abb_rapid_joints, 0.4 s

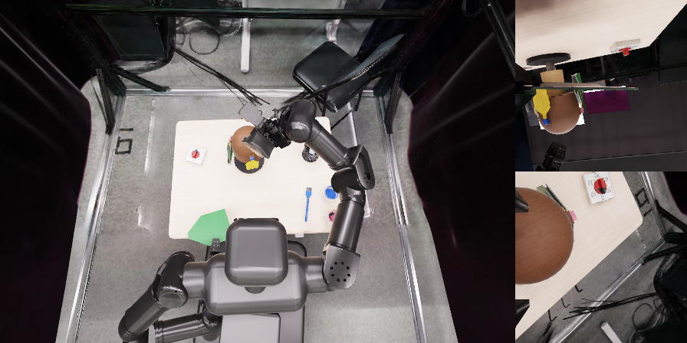R joints -81 -24 54 -88 -103 86 -36, 533 -9 308, 48 36 -80, 76 -63 17, 79. L joints 45 43 -70 -124 91 -79 -37, 136 159 94, 100 -5 7, -7 -18 98, 2. Camera 25 1 1270, 33 -2 -94, -4 -100 1
T_ROB_R: MoveAbsJ [-81.3,-24.0,53.5,-87.8,-103.4,85.8,-35.6], vmax, fine, tool0;
T_ROB_R: g_MoveTo 78.7;
T_ROB_L: MoveAbsJ [44.9,43.0,-70.3,-123.7,90.7,-78.9,-37.4], vmax, fine, tool0;
T_ROB_L: g_MoveTo 2.1;

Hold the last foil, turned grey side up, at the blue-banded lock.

T_ROB_R: MoveAbsJ [-92.8,-36.9,70.0,-110.3,-64.4,74.0,17.5], vmax, fine, tool0;
T_ROB_R: g_MoveTo 77.6;
T_ROB_L: MoveAbsJ [51.2,36.5,-50.1,-112.3,50.3,-76.3,-9.3], vmax, fine, tool0;
T_ROB_L: g_MoveTo 0.0;
